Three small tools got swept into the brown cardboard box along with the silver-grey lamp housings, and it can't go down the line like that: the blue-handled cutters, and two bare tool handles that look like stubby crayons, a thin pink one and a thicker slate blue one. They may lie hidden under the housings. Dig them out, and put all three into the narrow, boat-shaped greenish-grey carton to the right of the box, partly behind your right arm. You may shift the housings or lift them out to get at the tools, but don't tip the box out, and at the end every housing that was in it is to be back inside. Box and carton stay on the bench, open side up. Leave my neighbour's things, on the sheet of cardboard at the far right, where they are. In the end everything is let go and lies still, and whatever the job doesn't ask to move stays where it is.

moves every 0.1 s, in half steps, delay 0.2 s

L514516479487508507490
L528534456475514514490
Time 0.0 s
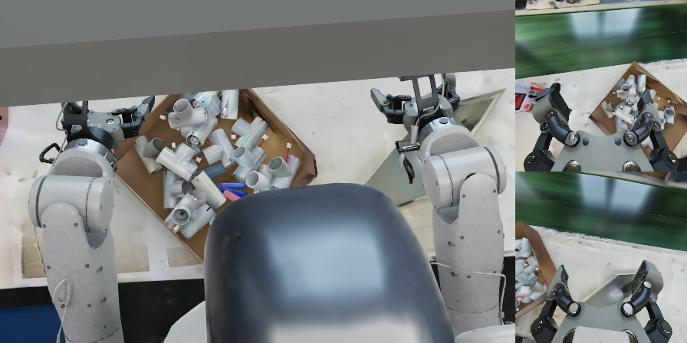C580 R566765338484559579597494524121e588758215 L446757326506558581600499493121e446754206

L534536449472518518485
L536538449472520518490
L534538449470518518485
L534538451470518518490e463494515
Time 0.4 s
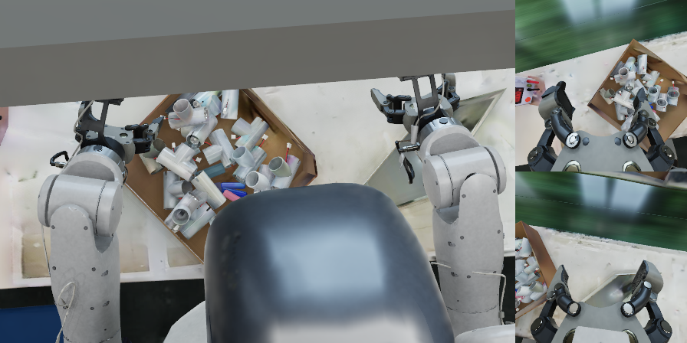C580 R566765338484559579597494524121e588758215 L451763317508572569598506483106e442753206

L534534453472520518485e375466530
L532536450472520518490
L524540448470522524485
L522540450470522524490e360378615
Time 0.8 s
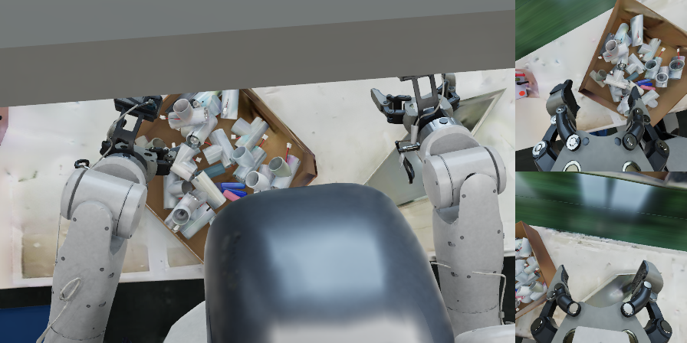C580 R566765338484559579597494524121e588758215 L460772305507587549594510468085e424746214

L518538453472522524485
L522536454474522522489
L512520475485512513494
L508518481487510513490e495454560
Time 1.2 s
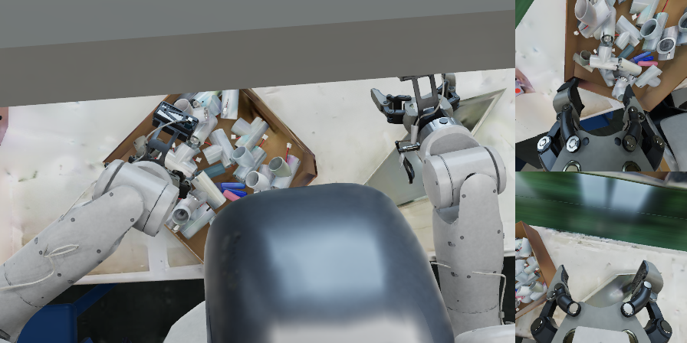C580 R566765338484559579597494524121e588758215 L466780294500596527586514451067e402727233

L512526473483510513490e503454566
L512524475485512513494
L507512489491508507500
L507510489492506505490
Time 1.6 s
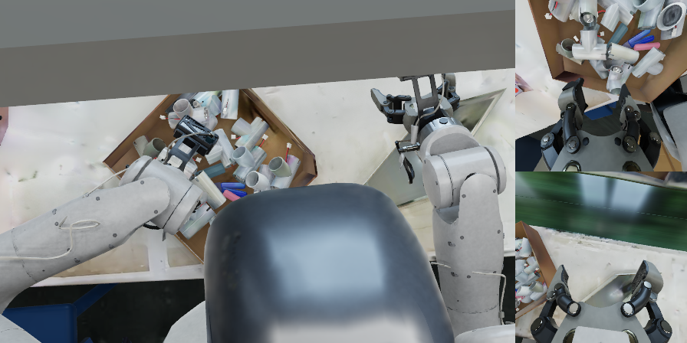C580 R566765338484559579597494524121e588758215 L468784289494598518582515445058e401719244

L507514487492506505490e509480533
L509514487492506505494
L505510492494506505500
L507508491494504503500
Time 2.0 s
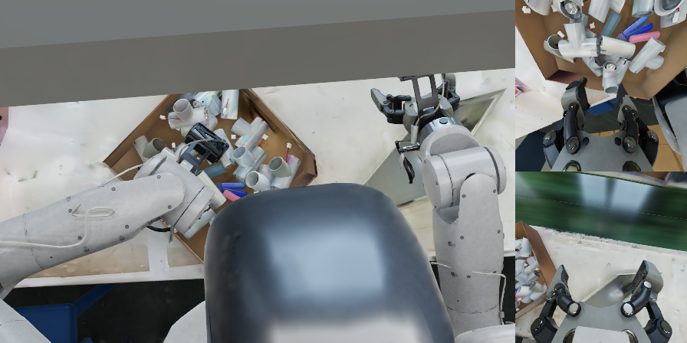C580 R566765338484559579597494524121e588758215 L470787286491599511579514440048e403715251

L507510491494504503500e510478527
L505510490494504503500e509472531
L502508494496504506500
L502504498
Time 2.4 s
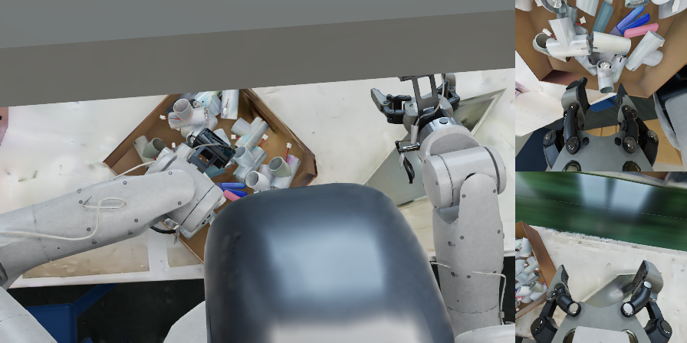C580 R566765338484559579597494524121e588758215 L471789284489599506576513437048e405713255

hold
Le499486508
Le499486508
hold
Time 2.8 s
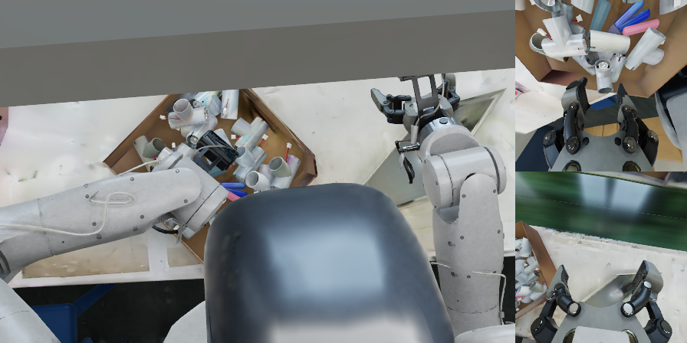C580 R566765338484559579597494524121e588758215 L472789283487599505576513436048e406712257

hold
hold
hold
L498530498496498500500
